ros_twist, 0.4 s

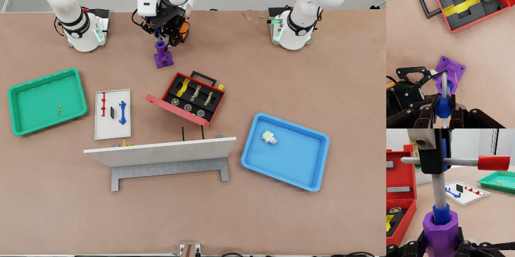R 111 -126 90, 83 -47 -29, -49 -87 0, 45. L 113 -128 195, 0 -1 -100, 66 -75 1, 21. Camera 850 35 1043, -33 -1 -94, 0 100 -1

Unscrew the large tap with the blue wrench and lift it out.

right_twist: {linear: {x: 0.001, y: 0.000, z: 0.000}, angular: {x: 0.00, y: 0.00, z: 0.00}}
right_gripper: {position: 0.005}
left_twist: {linear: {x: 0.000, y: 0.001, z: 0.042}, angular: {x: 0.00, y: 0.00, z: 0.00}}
left_gripper: {position: 0.000}
